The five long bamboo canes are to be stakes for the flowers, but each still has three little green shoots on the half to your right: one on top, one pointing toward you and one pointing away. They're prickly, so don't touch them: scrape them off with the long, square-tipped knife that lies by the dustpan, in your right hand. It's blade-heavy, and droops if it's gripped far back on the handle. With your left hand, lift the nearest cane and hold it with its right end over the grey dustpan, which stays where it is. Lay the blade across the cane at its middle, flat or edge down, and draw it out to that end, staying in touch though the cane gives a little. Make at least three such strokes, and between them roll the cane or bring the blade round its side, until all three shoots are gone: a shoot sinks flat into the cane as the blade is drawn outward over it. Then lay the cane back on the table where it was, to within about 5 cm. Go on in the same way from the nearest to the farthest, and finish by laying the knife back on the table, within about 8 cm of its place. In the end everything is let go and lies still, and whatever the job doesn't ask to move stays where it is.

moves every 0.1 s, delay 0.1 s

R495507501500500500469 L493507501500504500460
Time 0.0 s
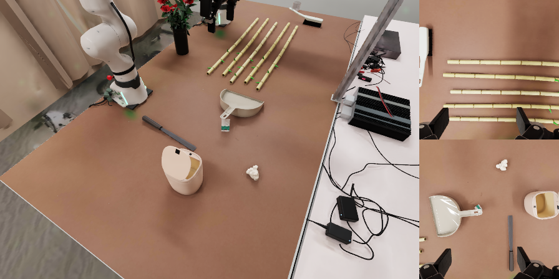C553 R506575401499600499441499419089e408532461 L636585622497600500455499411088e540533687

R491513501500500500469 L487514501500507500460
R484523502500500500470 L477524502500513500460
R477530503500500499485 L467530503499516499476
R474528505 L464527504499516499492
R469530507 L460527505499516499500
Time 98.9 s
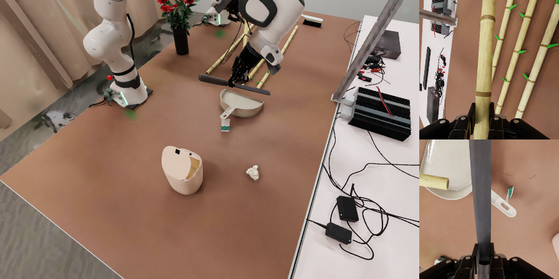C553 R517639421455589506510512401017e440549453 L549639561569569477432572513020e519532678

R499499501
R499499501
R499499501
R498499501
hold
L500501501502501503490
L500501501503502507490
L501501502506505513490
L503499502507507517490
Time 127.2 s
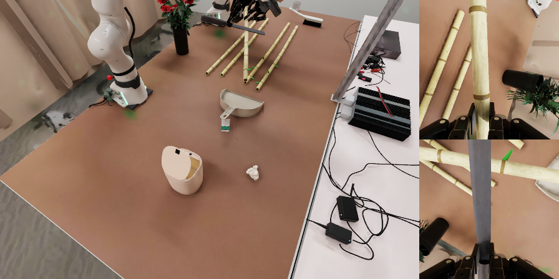C553 R519617509455588519506524403017e436543472 L546636562427568510432427502021e551549657

R505502549506499506490
R504502549506499505490
R502503550505499505490
R502504547505500504490
R503504543505500504490
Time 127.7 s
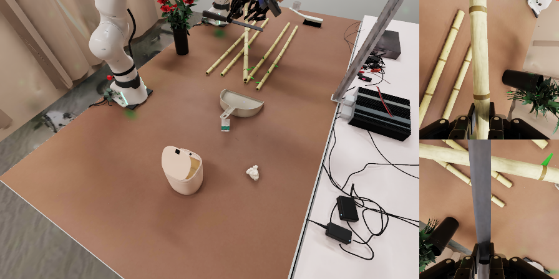C553 R519619523453586519507525403017e440546475 L546636562427568510432427502021e551549657

R504504538505500503490
R504503533505500503490
R505502529505501503490
R504502526505501503490
R504501525505501503490
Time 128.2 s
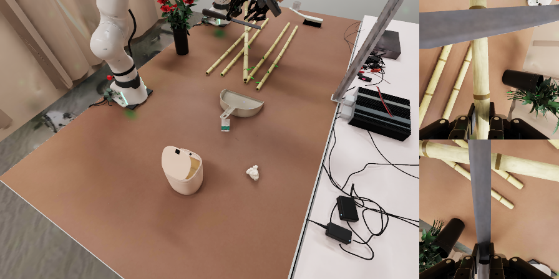C553 R519621530453586519507525403017e442548478 L546636562427568510432427502021e551549657

R504501524505500503490
R503501525505500503490
R503501525505500503490
R503501523505501503490
R504501520504501503490
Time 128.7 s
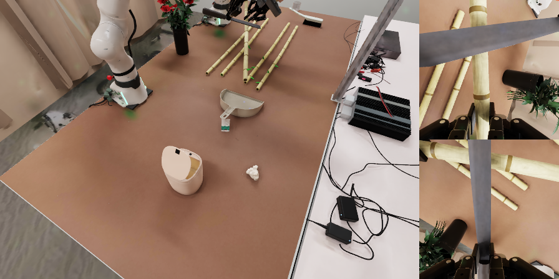C553 R519621534453586519507525404017e443549479 L546636562427568510432427502021e551549657

R504500517504501503490
R504499515504500503490
R503499514505500503490
R503499514505500503490
R502500512504500503490
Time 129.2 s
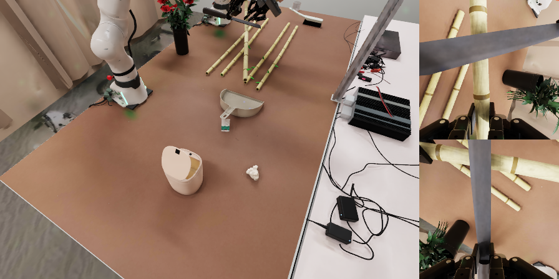C553 R519621536452585521506527404017e444550479 L546636562427568510432427502021e551549657

R501500507502499502490
R500499503
hold
R499497499
R499498498
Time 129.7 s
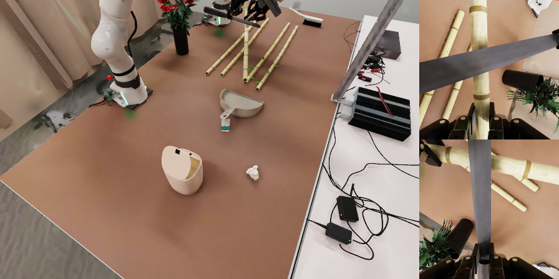C553 R520622539451584523506529405017e446552480 L546636562427568510432427502021e551549657

R499499498
R498500498
R498500499
R498500499
R498500499
R498500499
R495502496499499501490
R492504493497497502490
R490506486496496502490
R491508479495496502490
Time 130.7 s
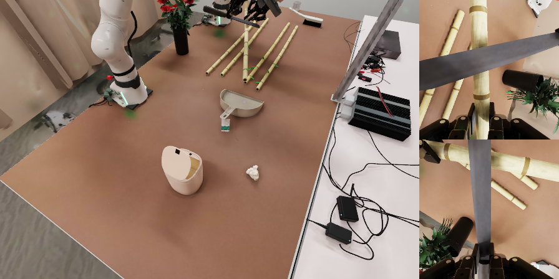C553 R519621538449583522506529404017e446552480 L546636562427568510432427502021e551549657

R492511466494496500490
R493513454493495499490
R493511458494496498490
R491509453494496498490
R488508450493496498490
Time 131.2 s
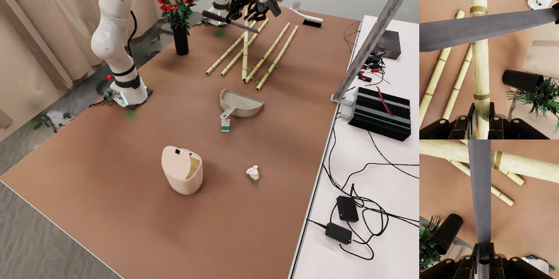C553 R518624527447583516508524403017e445551479 L546636561427568510432427502021e551549657

R489508455494496498490
R488508453494495498490
R488509451494495497490
R489509458494495497490
R489510455494496497490
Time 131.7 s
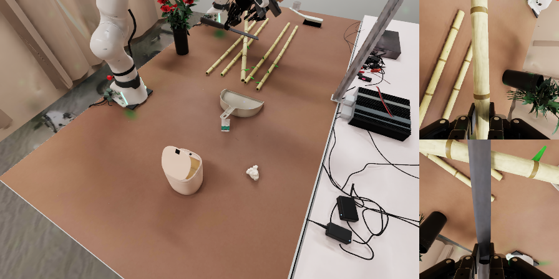C553 R515626513447584510511519402017e441547476 L546636561427568510432427502020e551549657

R489511452494496497490
R491510457494496497490
R490511454495496497490
R490512452495496497490
R491511458496496497490
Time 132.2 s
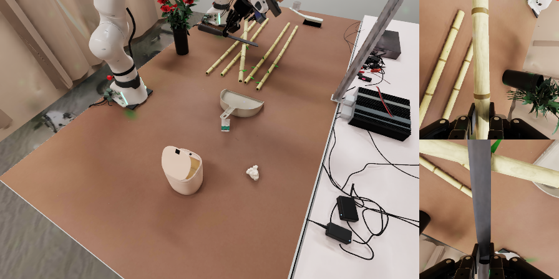C553 R513628499448585506512514402017e438544473 L546636561427568510432427502020e551549657

R490511455496496498490
R489511452497496498490
R490510458497496498490
R490511455497496498490
R489511453497496497490
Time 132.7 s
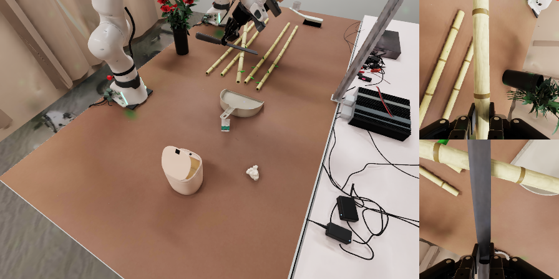C553 R511631485448585505513513402017e435542470 L546636561427568510432427502020e551549657

R490510459497496497490
R489510456498497498490
R488510453498496498490
R489509459497496498490
R489510456497496498490
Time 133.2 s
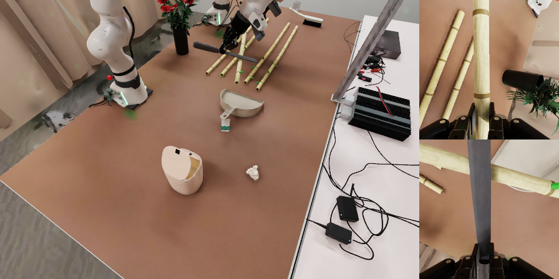C553 R509634471448585505513513402017e433541467 L546636561427568510432427502020e551549657

R488511454497496498490
R489510461497496498490
R488511458498496498490
R487512455498496498490
R488510460497496498490
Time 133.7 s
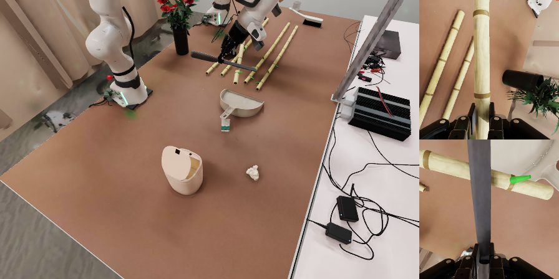C553 R507637458449586505512513402017e431541464 L546636561427568510432427502020e551549657

R487511457497496499490
R487512455497495499490
R488511462497495499490
R488513459498495499490
R487514456498496499490
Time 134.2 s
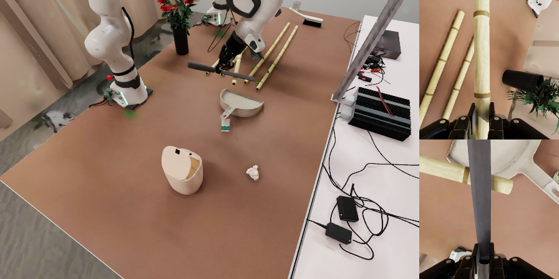C553 R504641445449586505512513402017e430540461 L546636561427568510432427502020e551549657

R489512461498496499490
R488513457498496499490
R489514455497495499490
R490514457497495500490
R496508458498495500490 L501501500499500494490
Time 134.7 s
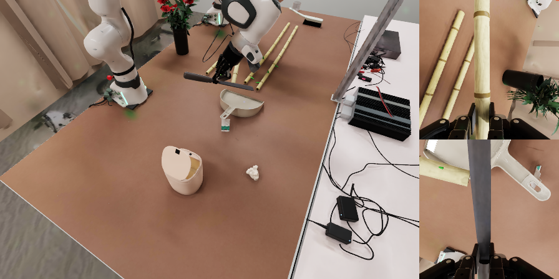C553 R500644431450586505512512401017e430541458 L546636561427568510432427502020e550549657

R502502459499496500490 L501501500497500487490
R514491475499496499490 L501502500496501481490
R525480491499497499490 L498502502495501478490
R529476502499497500490 L496502506496501480490
R532473513 L496503508497500479490
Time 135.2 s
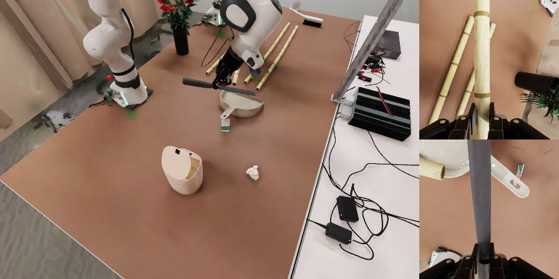C553 R503641424452587505512512401017e431541457 L547636559440580508421440508020e546545659

R534474519501498501490 L498505508497499479490
R532478521 L499505507497499480490
R530481526501501501490 L499505507497499480490
R528484531 L500505507496499479490
R525488531501502500490 L500505507496499480490
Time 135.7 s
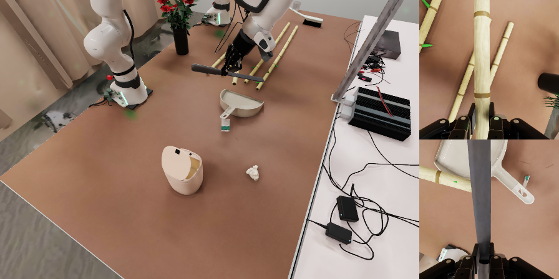C553 R512630433452587506513514402017e434543458 L548637560461592504409460512020e538540665

R521491536 L499504507496499480490
R517494539 L499503507496499480490
R513497538 L499503506496499481490
R512498540500501501490 L499502506495499480490
R511499542500502501490 L499502506495499479490
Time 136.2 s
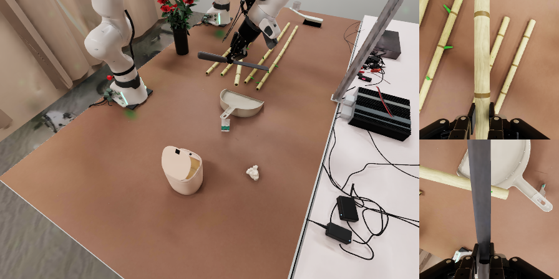C553 R517627448452588508512515402017e436544461 L548638560483598500403483515020e531536671

R510499539 L499502506495499481490
R510499541500502500490 L498502506495500481490
R510498542 L499501505494500480490
R509498540501501500490 L499501505494500481490
R509498541 L498501505494500481490
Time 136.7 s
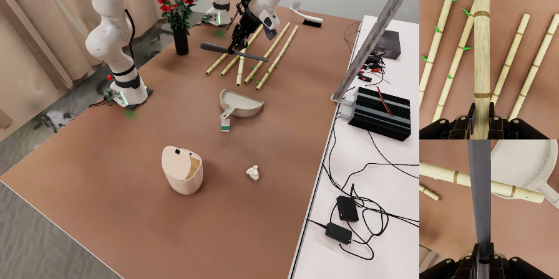C553 R519626463453588510511516402017e437544464 L549639560504600496401505516020e527534675

R510498542500502500490 L498500505494500481490
R510498540 L498500505494500482490
R511498542500502500490 L497500504494500482490
R511499543 L497499504493500481490
R512500540501501500490 L497499504493501482490
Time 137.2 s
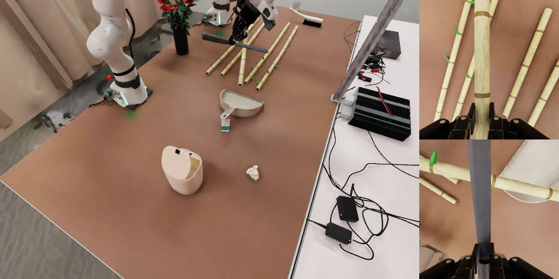C553 R520624481453588511509517402017e438544468 L550639560530595491406531517020e523533678

R512500542501502500490 L496499504493501482490
R513500544 L496499504493501481490
R513500541 L496499504493501483490
R513500543500502499490 L495499504493502483490
R514500545 L495499504494502482490
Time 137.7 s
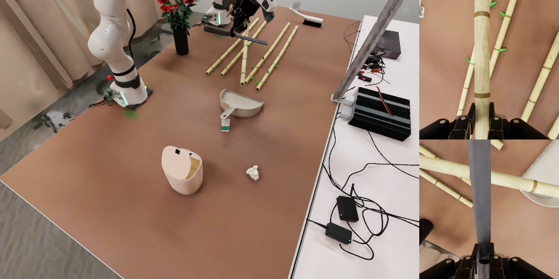C553 R522623497454588513508519402017e440546471 L550640560551585484416553516020e521532678

R513500542501502499490 L496498505494501483490
R514502544 L495499505495501485490
R514504545 L495499503496501487490
R514505542 L496500503496501489490
R513508545 L496502502497501492490
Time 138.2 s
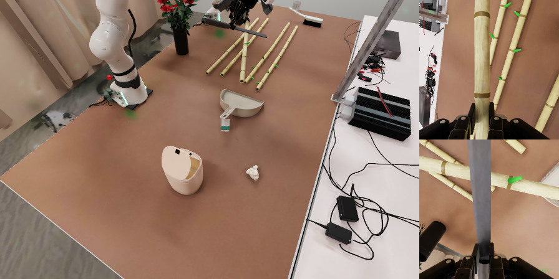C553 R523623513454588513508519402017e442548475 L550639561565573480428568514020e520532678

R513510547 L496503501498500496490
R512511544501502499490 L496504501
R511511542 L496504500
R511511538 L496504500
R510510533 L495504500
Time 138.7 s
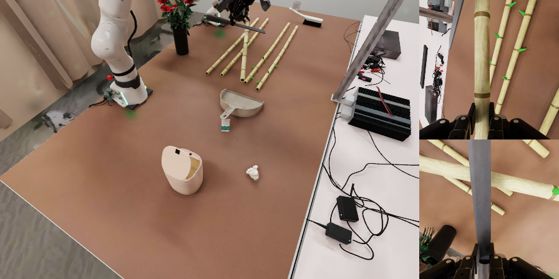C553 R524625527454588514508519402017e445551479 L550638561567571479430570513020e519533678

R510508529 L496504500
R510507524 L497502500
R510506520
R509506517
R509505516
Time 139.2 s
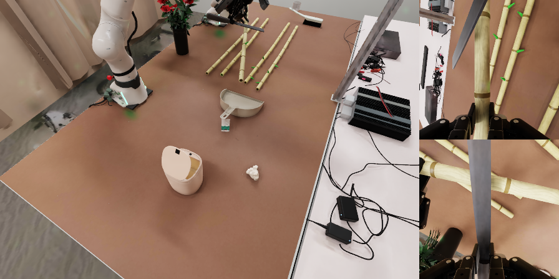C553 R524627536454588513508519402017e448554482 L549640561568570479431571513020e519533677

R509505516
R508505516
R508505516
R508505514
R508504511
